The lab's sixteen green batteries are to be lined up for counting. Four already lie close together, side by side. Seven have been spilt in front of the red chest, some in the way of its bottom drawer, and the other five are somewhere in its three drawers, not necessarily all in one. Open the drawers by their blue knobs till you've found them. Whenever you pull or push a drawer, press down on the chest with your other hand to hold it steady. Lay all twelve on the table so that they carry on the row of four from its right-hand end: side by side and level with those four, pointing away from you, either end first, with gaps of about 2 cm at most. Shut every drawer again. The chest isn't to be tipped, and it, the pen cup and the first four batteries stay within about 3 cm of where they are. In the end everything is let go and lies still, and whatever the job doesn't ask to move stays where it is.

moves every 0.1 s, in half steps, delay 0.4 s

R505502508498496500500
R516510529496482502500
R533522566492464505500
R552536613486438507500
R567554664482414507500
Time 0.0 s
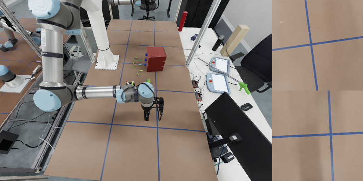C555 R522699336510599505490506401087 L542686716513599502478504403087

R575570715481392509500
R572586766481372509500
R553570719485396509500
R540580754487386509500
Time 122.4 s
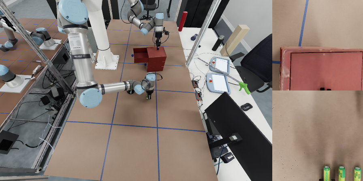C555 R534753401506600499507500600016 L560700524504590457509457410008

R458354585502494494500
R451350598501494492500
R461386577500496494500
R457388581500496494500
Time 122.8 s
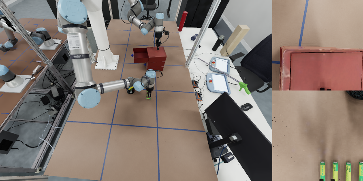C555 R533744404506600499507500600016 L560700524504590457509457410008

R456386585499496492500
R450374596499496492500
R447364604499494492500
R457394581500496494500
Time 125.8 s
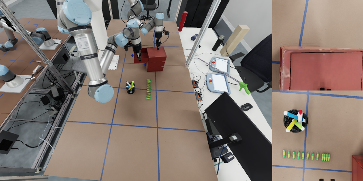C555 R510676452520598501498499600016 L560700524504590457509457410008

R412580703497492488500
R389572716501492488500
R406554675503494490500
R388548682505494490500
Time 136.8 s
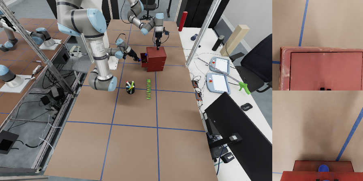C555 R508730515563577506490500600028 L560700524504590457509457410008

R458498495
R470498496
R472498496
R474498496
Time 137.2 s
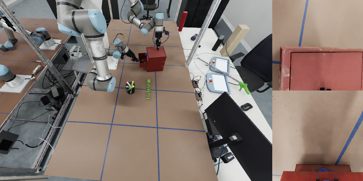C555 R503730514563577506490500600028 L560700524504590457509457410008

R474498496
R474498496
R476498496
R478498496
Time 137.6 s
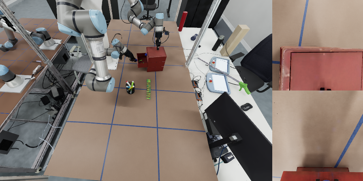C555 R498730514564577506490500600028 L560700524504590457509457410008

R480498497
R482498497
R482498497
R484498497
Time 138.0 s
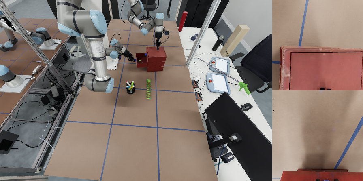C555 R495730514564577506490500600028 L560700524504590457509457410008

R486498497
R488498497
R488498497
R490498499
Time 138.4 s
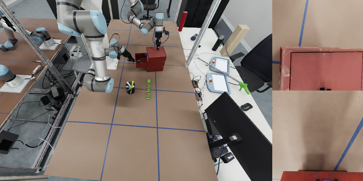C555 R493730513564577506490500600028 L560700523504590457509457410008

R490498499
R492498499
R492498499
R492498499
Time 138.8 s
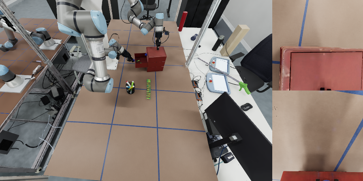C555 R491730513564577506490500600028 L560700523504590457509457410008

R490498499
R490498499
R490498499
R492498499
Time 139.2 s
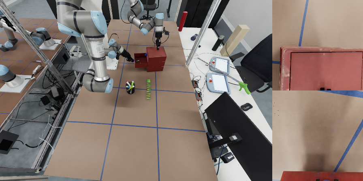C555 R490730513564577506490500600028 L560700523504590457509457410008

R492498499
R494498498
R496498498
R496498498
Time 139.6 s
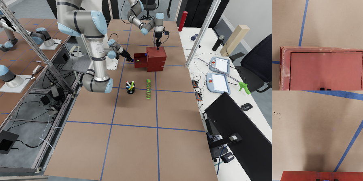C555 R489730513564577506490500600028 L560700523504590457509457410008

hold
hold
hold
hold
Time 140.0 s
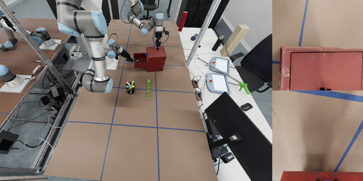C555 R489730513564577506490500600028 L560700523504590457509457410008

hold
R502498500500500498514
R502498500500500498510
R494472500500500500510
R486444499500500500510
R484430499499492512507
R486424501496486524500
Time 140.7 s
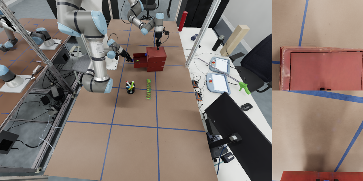C555 R488730513564577506490500600028 L560700523504590457509457410008

R496428504492476537488
R511432507491472545488
R527434514491468551488
R541436519492466553490
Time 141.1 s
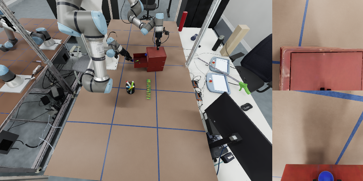C555 R487724513563577507489500599038 L560700523504590457509457410008

R554438524492466555500
R562440528492464555500
R564444528492466553500
R566446528492466553500
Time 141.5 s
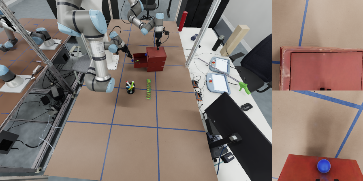C555 R488716514548587509479501598027 L560700523504590457509457410008

R558454524493470547500
R550460521495474540500
R535472516496482528500
R523482510497490518500
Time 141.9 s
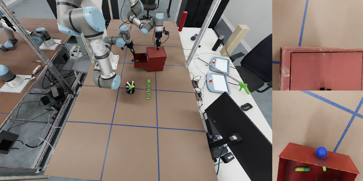C555 R495709517526596511465498594026 L560700523504590457509457410008

R514490505499494510500
R508494503
R504498502
hold
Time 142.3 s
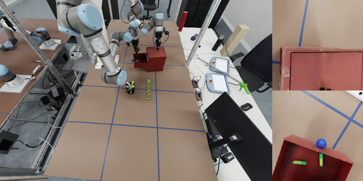C555 R501705519508599510455494589026 L560700523504590457509457410008

hold
hold
hold
R502512500
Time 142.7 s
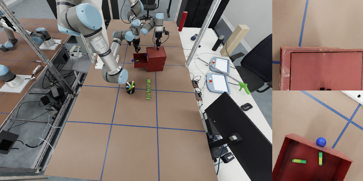C555 R502704520505599510454493588026 L560700523504590457509457410008

R502524500
R500534500
R500544498
R498550498
R496552498
R496544500
R496544500
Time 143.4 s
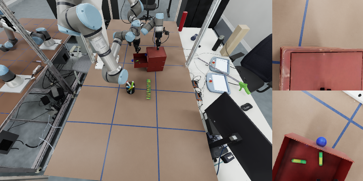C555 R503706520504599510454493588026 L560700523504590457509457410008

R496544500
R496548500
R498550498
R498552498
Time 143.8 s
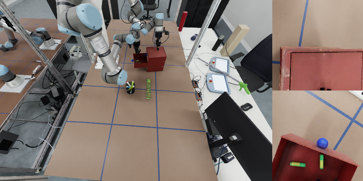C555 R503711520504599510454493588026 L560700523504590457509457410008

R498552498
R496544500
R496544500
R496546500
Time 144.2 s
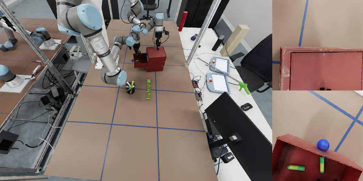C555 R503716520504599510454493588026 L560700523504590457509457410008

R496548500
R496550498
R496552498
R496552498
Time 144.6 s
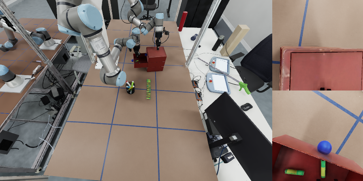C555 R503722520504599510454493588026 L560700523504590457509457410008

R496544498
R496544500
R498544502
R498536502
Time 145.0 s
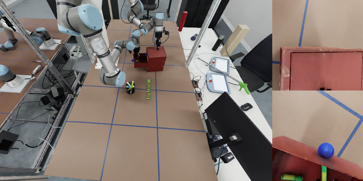C555 R502727520504599510454493588026 L560700523504590457509457410008

R498528502
R498518500500502500487
R496510500500502500487
R496506500500502500487
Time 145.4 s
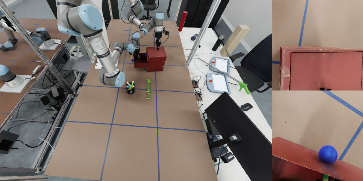C555 R502732520504599510454493588026 L560700523504590457509457410008

R496504500
R496504500500500500485
R496502500500500500487
R496502498500500500487
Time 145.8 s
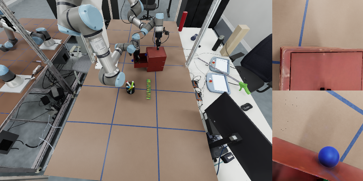C555 R503735520504599510454493589020 L560700523504590457509457410008

R498502498500500500487
R498478498500500500492
R496456496500500500492
R496416494500500500492
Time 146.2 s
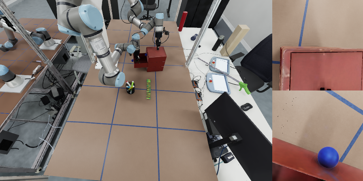C555 R502735520504599510455493589011 L560700523504590457509457410008

R498384494
R502366478
R506358464500504500492
R513366433500508498492
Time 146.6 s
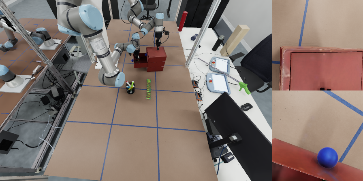C555 R502733520504599510455493589008 L560700523504590457509457410008

R522378406498512498492
R525396396498514498492
R525410390498514500492
R518436417498510500492
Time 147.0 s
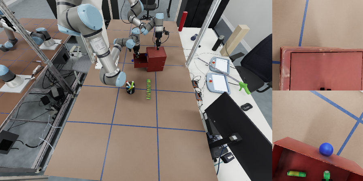C555 R502718517504599510455493589008 L560700523504590457509457410008

R512458443500508500492
R506476468
R503488484
R501494492
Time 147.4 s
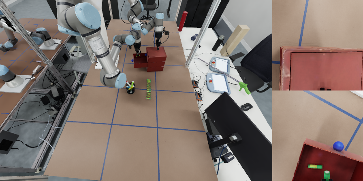C555 R505705506505599509460494591008 L560700523504590457509457410008

R500496496
hold
hold
hold
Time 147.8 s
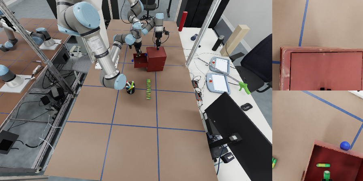C555 R506701501506599509462494592008 L560700523504590457509457410008

hold
R507510491
R530532464498506500492
R561566422496512500492
R595604365494520498492
R621638303494530498492
R600616329494526498492
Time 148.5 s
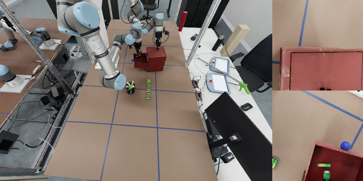C555 R506701500506599509463494593008 L560700523504590457509457410008

R607630278494530498492
R574594328496522500492
R581612272496528500492
R556584322498522500492
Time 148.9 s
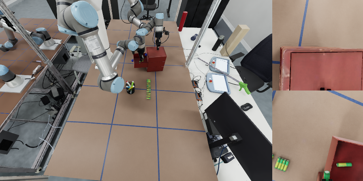C555 R516712487507600506470496595008 L560700523504590457509457410008

R558600259496528498492
R539576313498522498492
R533586257498526498492
R521590220498530498492
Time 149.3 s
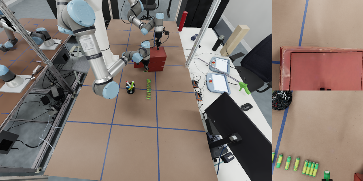C555 R527725463507600503480498598008 L560700523504590457509457410008

R512572269498524500492
R497568258498526500492
R487558278500524500492
R483546317500520500492
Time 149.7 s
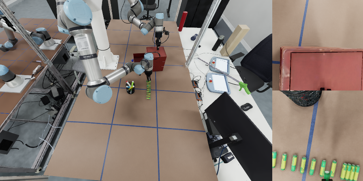C555 R533736437508600501491499600008 L560700523504590457509457410008

R485532369500514500492
R489518421500508500492
R493510458
R497504480
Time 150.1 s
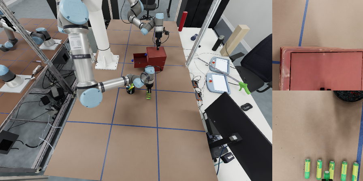C555 R533744408508600500502500600008 L560700523504590457509457410008

R499502490
R500502494
hold
hold
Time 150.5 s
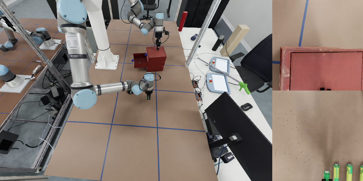C555 R532747395508600499506500600008 L560700523504590457509457410008

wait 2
R500514502
R498524504
R498528504
R498534506
R500536506
R500530506
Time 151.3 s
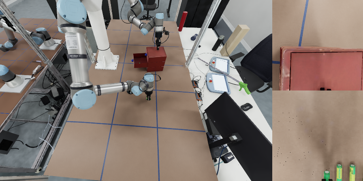C555 R532748394508600499507500600008 L560700523504590457509457410008

R500522506
R500514504500500500514
R500508504500500500507
R500504504500500500507
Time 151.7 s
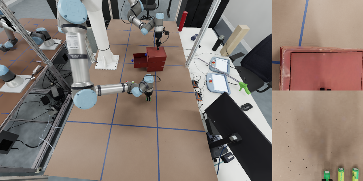C555 R532751394508600499507500600008 L560700523504590457509457410008

R500502504500500500507
R500472504
R498442504
R478410528500492500500
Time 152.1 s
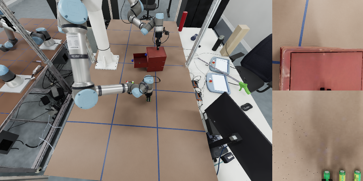C555 R532753394508600499507500600012 L560700523504590457509457410008

R457388549500484500500
R433380579500476500500
R415380598500468500500
R427410581500474500511
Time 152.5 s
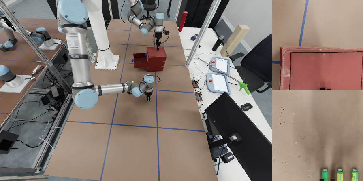C555 R532751395508600499507500600015 L560700523504590457509457410008

R420412590500472500511
R416412594500470500511
R430426585500472500511
R443440574500476500500
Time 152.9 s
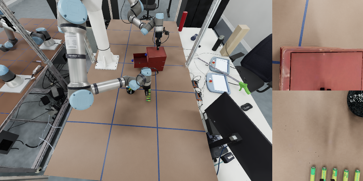C555 R525737403508600500498500600015 L560700523504590457509457410008

R458454559500480500500
R469466550500482500500
R475472544500484500500
R477476542500484500500
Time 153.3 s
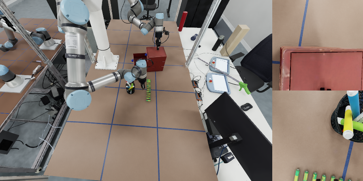C555 R516727414508600501486500599026 L560700523504590457509457410008

R481478537500486500500
R485480541500482500500
R489482543500478500500
R491484547500474500500
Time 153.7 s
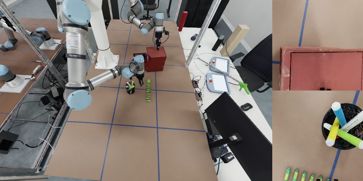C555 R512723421508600502478500598026 L560700523504590457509457410008

R493486547500470500500
R495488540500474500500
R497490542500474500500
R499492542500474500500
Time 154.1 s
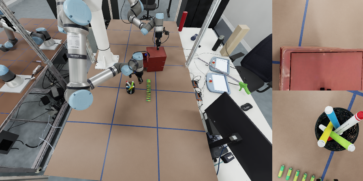C555 R510720425508600503471500596026 L560700523504590457509457410008

R499492546500472500500
R501492548500472500500
R501492544500474500500
R501492546500474500500
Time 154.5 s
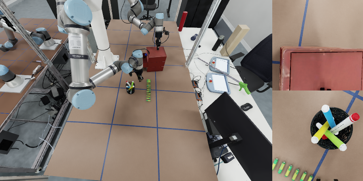C555 R509719431508600504461500592026 L560700523504590457509457410008

R501492546500472500500
R501492548500472500500
R501492550500470500500
R501492546500474500500
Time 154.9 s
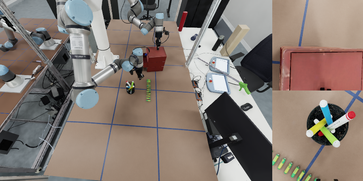C555 R509718436507600504451500587026 L560700523504590457509457410008

R501492546500472500500
R499494546500472500500
R499494546500472500500
R499494548500472500500
